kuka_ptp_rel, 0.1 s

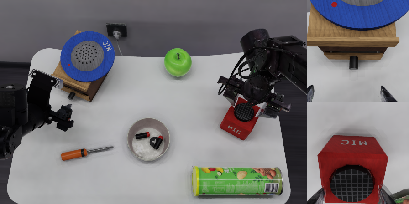R joints 10 113 79 -54 2 37, 359 -248 101, -2 -2 -100, -46 -89 3, 58. L joints -5 100 32 27 12 14, 386 234 78, 68 -28 -68, -40 -92 -2, 69. Camera 7 0 865, 43 -2 -90, 0 -100 2

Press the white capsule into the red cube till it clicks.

R: PTP_REL {A1 -0.01, A2 0.04, A3 0.05, A4 -0.05, A5 0.00, A6 -0.03}
R: GRIP(54.0)
L: PTP_REL {A1 0.11, A2 -0.60, A3 0.01, A4 -0.81, A5 0.08, A6 -0.02}
L: GRIP(69.7)
